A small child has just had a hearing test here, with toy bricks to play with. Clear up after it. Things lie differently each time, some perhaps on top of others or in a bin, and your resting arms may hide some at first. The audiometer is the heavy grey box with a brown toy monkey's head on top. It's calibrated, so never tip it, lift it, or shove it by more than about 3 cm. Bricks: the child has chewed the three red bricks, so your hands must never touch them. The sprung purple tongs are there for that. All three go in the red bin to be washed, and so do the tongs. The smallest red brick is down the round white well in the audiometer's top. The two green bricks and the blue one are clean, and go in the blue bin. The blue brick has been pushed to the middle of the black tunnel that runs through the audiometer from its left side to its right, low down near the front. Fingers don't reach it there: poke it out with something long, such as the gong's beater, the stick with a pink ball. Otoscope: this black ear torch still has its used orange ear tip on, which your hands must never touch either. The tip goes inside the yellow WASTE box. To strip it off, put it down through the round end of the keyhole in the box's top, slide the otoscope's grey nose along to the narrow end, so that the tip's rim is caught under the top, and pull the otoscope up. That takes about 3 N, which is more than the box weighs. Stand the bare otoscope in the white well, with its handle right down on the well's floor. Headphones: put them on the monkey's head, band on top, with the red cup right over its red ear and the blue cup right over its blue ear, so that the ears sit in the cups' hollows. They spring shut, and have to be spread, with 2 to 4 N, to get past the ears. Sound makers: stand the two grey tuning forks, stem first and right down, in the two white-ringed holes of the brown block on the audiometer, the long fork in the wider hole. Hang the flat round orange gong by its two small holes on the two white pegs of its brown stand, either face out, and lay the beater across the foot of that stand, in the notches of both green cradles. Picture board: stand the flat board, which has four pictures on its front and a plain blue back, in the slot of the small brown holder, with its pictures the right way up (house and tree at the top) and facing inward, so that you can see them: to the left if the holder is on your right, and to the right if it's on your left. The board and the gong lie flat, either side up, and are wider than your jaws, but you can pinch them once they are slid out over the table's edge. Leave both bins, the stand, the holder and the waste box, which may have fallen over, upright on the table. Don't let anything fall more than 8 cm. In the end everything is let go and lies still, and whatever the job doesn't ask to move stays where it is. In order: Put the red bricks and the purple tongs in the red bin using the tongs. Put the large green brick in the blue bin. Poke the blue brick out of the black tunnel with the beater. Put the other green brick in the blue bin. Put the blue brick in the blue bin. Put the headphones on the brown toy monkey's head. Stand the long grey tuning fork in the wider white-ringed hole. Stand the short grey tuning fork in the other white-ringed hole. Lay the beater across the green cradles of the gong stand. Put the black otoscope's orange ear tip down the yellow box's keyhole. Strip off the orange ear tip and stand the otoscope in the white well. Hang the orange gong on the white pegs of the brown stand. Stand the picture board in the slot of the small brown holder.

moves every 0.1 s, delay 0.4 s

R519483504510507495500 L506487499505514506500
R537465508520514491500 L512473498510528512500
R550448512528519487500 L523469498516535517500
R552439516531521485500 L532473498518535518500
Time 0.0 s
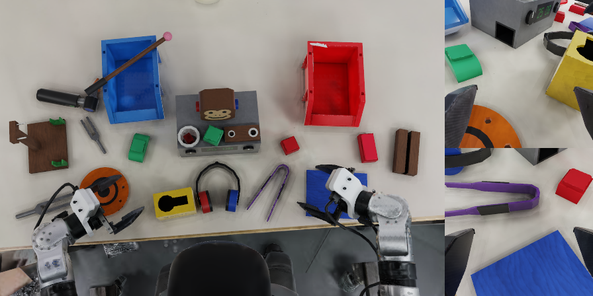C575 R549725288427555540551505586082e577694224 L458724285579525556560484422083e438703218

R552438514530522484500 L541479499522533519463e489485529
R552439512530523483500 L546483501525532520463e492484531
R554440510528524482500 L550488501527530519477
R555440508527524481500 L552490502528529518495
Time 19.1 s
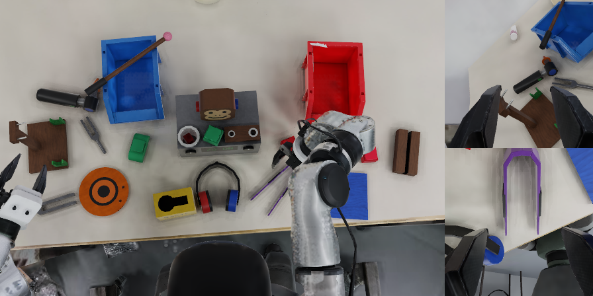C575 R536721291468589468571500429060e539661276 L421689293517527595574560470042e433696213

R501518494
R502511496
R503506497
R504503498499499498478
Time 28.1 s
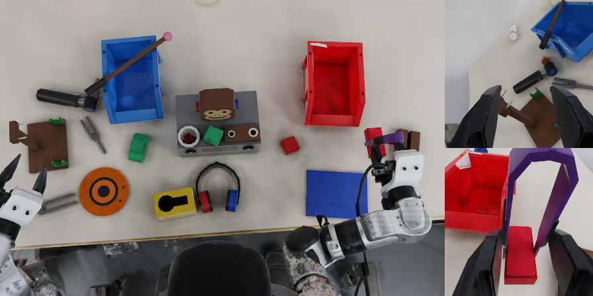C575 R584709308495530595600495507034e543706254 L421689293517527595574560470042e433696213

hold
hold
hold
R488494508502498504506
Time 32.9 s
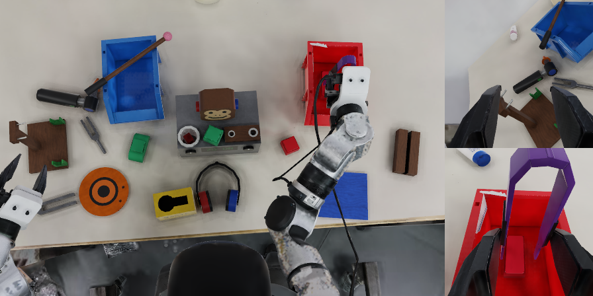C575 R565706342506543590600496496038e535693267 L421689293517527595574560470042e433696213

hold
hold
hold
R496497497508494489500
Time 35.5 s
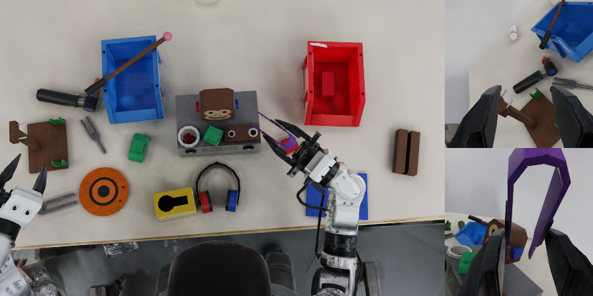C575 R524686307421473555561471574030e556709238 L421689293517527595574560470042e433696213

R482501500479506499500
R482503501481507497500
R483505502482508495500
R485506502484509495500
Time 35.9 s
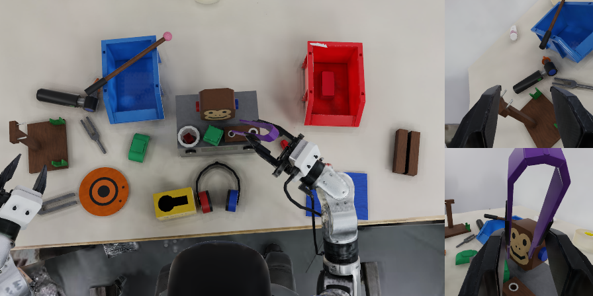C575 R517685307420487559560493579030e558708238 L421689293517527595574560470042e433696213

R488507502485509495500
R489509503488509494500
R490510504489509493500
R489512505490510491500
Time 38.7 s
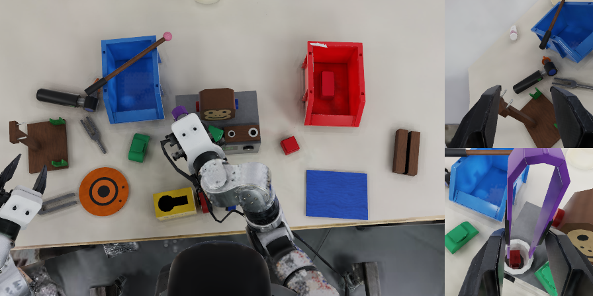C575 R487697313464553576587491548030e527697262 L421689293517527595574560470042e433696213

R498506498
R496508497
R498509498
R499510499
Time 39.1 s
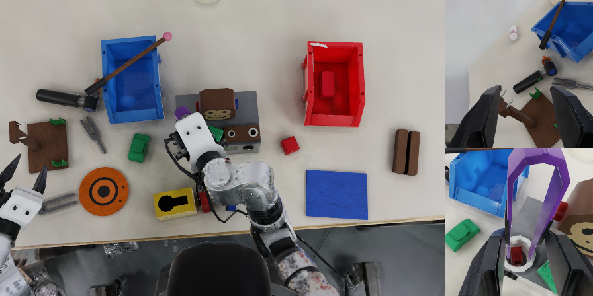C575 R488699313462555575588496547030e529698262 L421689293517527595574560470042e433696213

R500508500e514500502
R500507500e514499502
R498508499
R498508499
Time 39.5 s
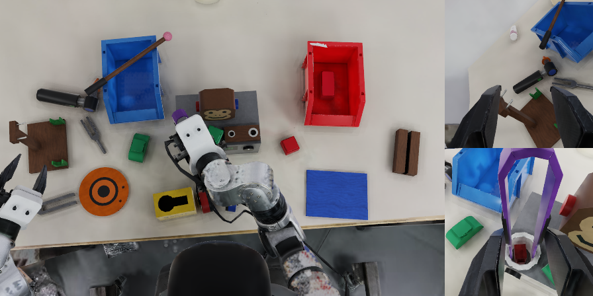C575 R487701312461555573587498549029e532698262 L421689293517527595574560470042e433696213

R499507500
R500507500
R500508501
R500507501
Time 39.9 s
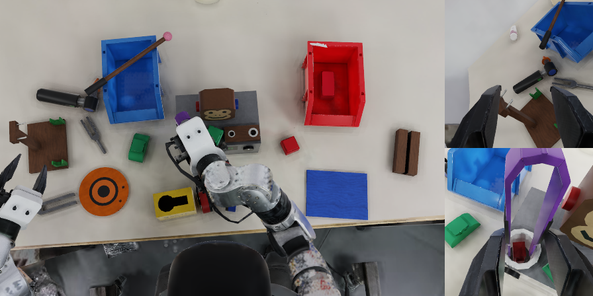C575 R487704312461555574587497549029e536699263 L421689293517527595574560470042e433696213

R500504501
hold
hold
hold
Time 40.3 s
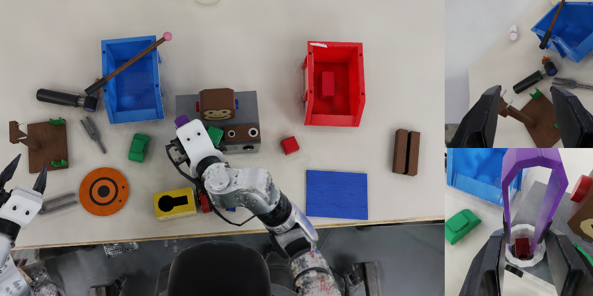C575 R487707312461556573587497549029e537700262 L421689293517527595574560470042e433696213

hold
R501500500501500499488
R501500500501500499488
R501499500501500500492
R500499500500500500493
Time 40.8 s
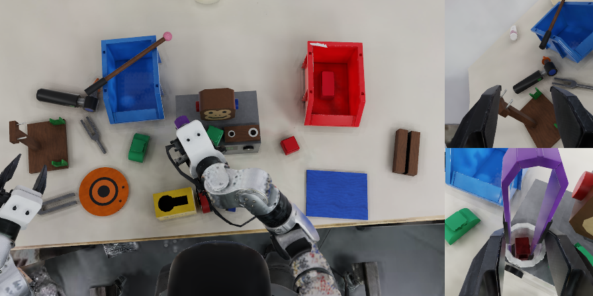C575 R487708312461555574587497549029e537700261 L421689293517527595574560470042e433696213

R500499500500500500493
hold
hold
hold
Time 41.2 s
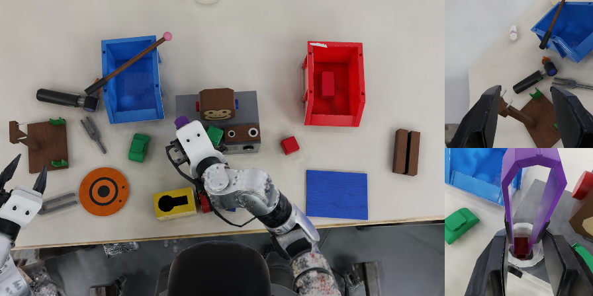C575 R487708312461555574587496549025e537700262 L421689293517527595574560470042e433696213

R500493500
R501486501
R500481500
R500480500
R500480499
R500481500
R500481499e502486512
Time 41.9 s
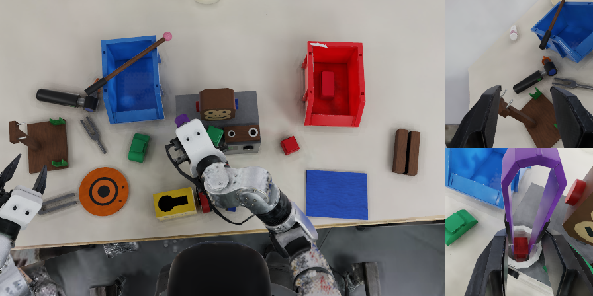C575 R488705312462555574587494548025e536699263 L421689293517527595574560470042e433696213

R500480500e505483514
R498488498
R495497496497499501490
R498501498
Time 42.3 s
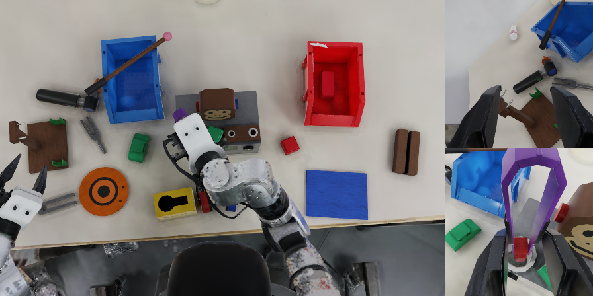C575 R487697312462554575587494549025e533696265 L421689293517527595574560470042e433696213

R498501499499500500504
R498500499
R498500499500499501490
R498500499
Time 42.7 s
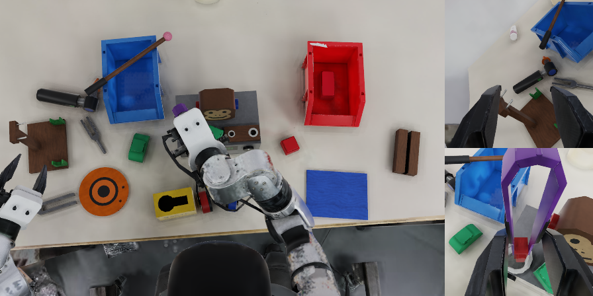C575 R488693313462555575588495548025e534692268 L421689293517527595574560470042e433696213

R498500499500499501504
hold
R500500500500500500490
hold
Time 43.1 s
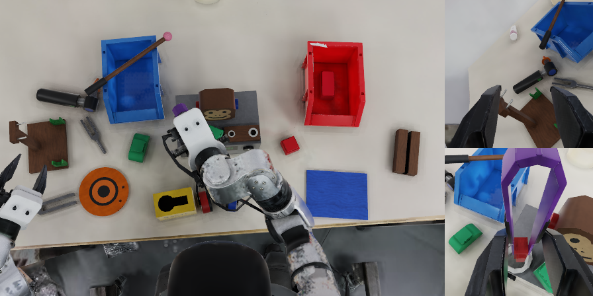C575 R488693312462555574588495548025e534692268 L421689293517527595574560470042e433696213

R515491498500496510505
R529481496501492520500
R543478496501491521490
R546480496502493518490e555502485
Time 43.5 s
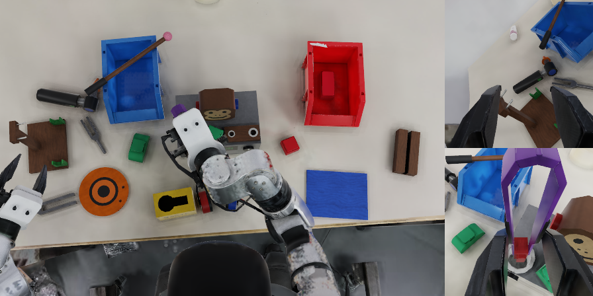C575 R487693312461555574587496549025e536692268 L421689293517527595574560470042e433696213

R550488499502497511504e553497482
R551491502502502507500
R550493509503506504490
R555496516503511501490
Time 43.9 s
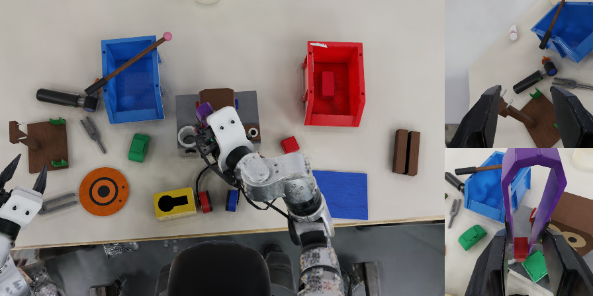C575 R498690312447547571583511554025e546695265 L421689293517527595574560470042e433696213

R556499524503516498504e526491484
R556499529504519497500e522490487
R554500534505521497490
R550503535505520497490
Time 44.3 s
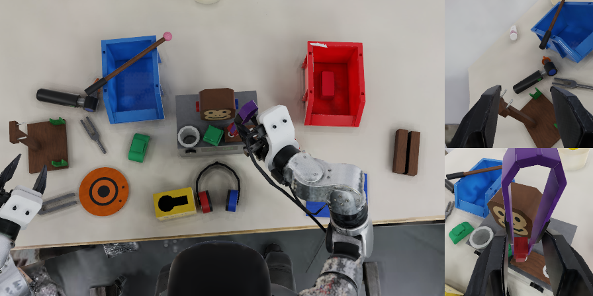C575 R516689313446543572583516553025e562694259 L421689293517527595574560470042e433696213

R552504538506522496504
R553504538506522495500
R553507538506521494490
R552507538506521494490
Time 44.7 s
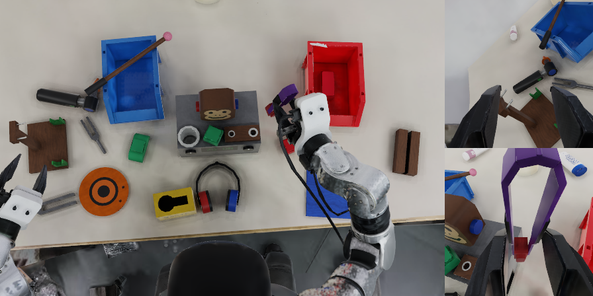C575 R534689322463541584593511535025e568691255 L421689293517527595574560470042e433696213

R549509535506519494504
R544510531505517495500
R535514525504513496490
R527515521503511497490
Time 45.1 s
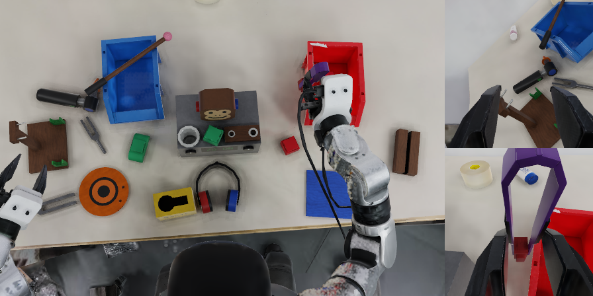C575 R549692335487537592599504513025e568691256 L421689293517527595574560470042e433696213

R520517517502508497504
R517516516502506497500
R513518514501504498490
R510518513
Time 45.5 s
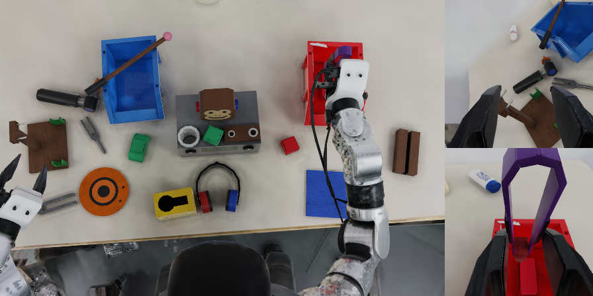C575 R562697345505533594600500495025e565690259 L421689293517527595574560470042e433696213

R508519511501501498504
R508519511
R507511507501501498490
R506504503
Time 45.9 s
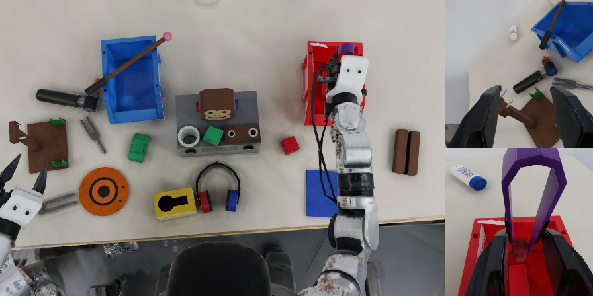C575 R565704351511532594599498489025e561690262 L421689293517527595574560470042e433696213

R504498501501500499514
R502496501501500499514
R502497501501500499509
R502495501
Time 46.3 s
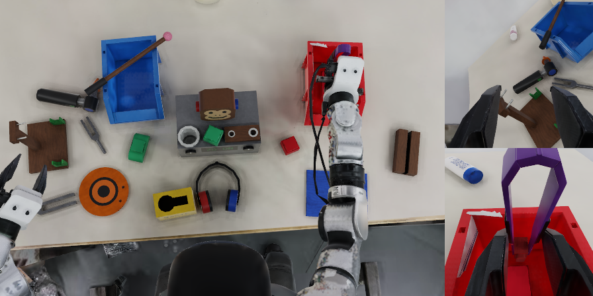C575 R566711354511532594599498489025e557689265 L421689293517527595574560470042e433696213

R502496501
R501497501
R501498501
hold
